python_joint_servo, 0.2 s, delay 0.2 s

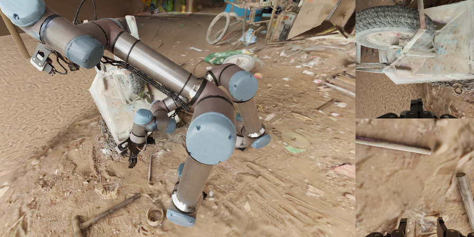R joints 148 -61 87 -135 -91 4, 287 415 156, 20 28 -94, -81 58 0, 41. L joints 119 -99 71 -93 -134 -49, 428 458 668, 67 -42 -61, -58 20 -79, 1. Camera -299 685 874, 55 -59 -59, -74 -68 -1
right.servo_j([2.578, -1.064, 1.520, -2.364, -1.586, 0.066])
right.gripper.move(0.041)
left.servo_j([2.071, -1.734, 1.233, -1.628, -2.340, -0.864])
left.gripper.move(0.001)

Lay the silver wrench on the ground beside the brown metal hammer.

right.servo_j([2.432, -1.397, 1.960, -2.462, -1.669, 0.301])
right.gripper.move(0.040)
left.gripper.move(0.000)
